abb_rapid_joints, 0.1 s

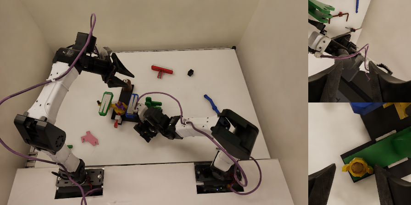R joints 57 92 43 3 1 3, 208 10 44, 40 57 -72, 81 -59 -2, 67. L joints -17 97 104 -65 45 -54, 306 67 322, 15 -79 -60, 32 -53 78, 46. Camera -169 -24 945, 51 -1 -86, -4 -100 -1
T_ROB_R: MoveAbsJ [56.9,92.2,42.6,3.4,1.3,2.9], vmax, fine, tool0;
T_ROB_R: g_MoveTo 67.3;
T_ROB_L: MoveAbsJ [-17.1,96.9,103.9,-64.9,45.2,-53.9], vmax, fine, tool0;
T_ROB_L: g_MoveTo 45.6;

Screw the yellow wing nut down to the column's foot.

T_ROB_R: MoveAbsJ [56.7,91.5,42.1,4.2,2.1,2.3], vmax, fine, tool0;
T_ROB_R: g_MoveTo 67.6;
T_ROB_L: g_MoveTo 46.2;
